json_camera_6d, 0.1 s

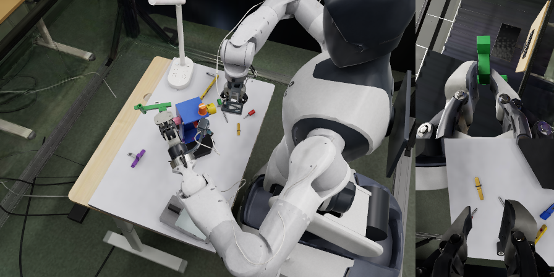R 94 -106 1348, -2 71 70, -97 -19 17, 33. L -140 -75 1115, -40 -90 18, 2 19 98, 12. Camera 1244, 0 -54 -84
{"right": {"position": [0.094, -0.106, 1.348], "rotation": [-0.259, 0.673, -0.693, -0.966, -0.193, 0.173], "gripper": 0.033}, "left": {"position": [-0.140, -0.075, 1.115], "rotation": [0.916, -0.397, 0.055, 0.023, 0.188, 0.982], "gripper": 0.012}}

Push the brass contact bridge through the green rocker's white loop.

{"right": {"position": [0.109, -0.087, 1.376], "rotation": [-0.183, 0.741, -0.647, -0.983, -0.139, 0.119], "gripper": 0.034}, "left": {"position": [-0.140, -0.074, 1.116], "rotation": [0.915, -0.399, 0.055, 0.024, 0.189, 0.982], "gripper": 0.000}}
